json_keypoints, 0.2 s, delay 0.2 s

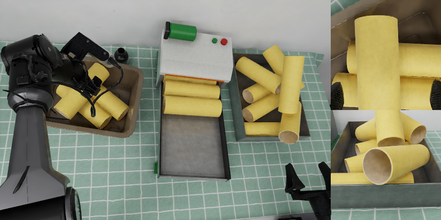R 178 -296 145, 96 -4 -28, -3 -100 2, 100. L 437 298 159, 27 -22 -94, -63 -78 0, 74. Camera 156 206 733, 31 -19 -93, -7 -98 17
{"right": {"points": [63.4, -291.7, 179.4, 180.4, -236.6, 144.2, 176.3, -356.3, 146.6]}, "left": {"points": [404.2, 324.9, 271.6, 407.6, 261.6, 159.4, 466.4, 334.7, 159.2]}}

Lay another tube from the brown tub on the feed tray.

{"right": {"points": [63.4, -291.8, 179.4, 180.5, -236.7, 144.3, 176.3, -356.4, 146.7]}, "left": {"points": [405.9, 333.7, 272.2, 411.7, 271.4, 159.5, 468.7, 346.3, 160.3]}}
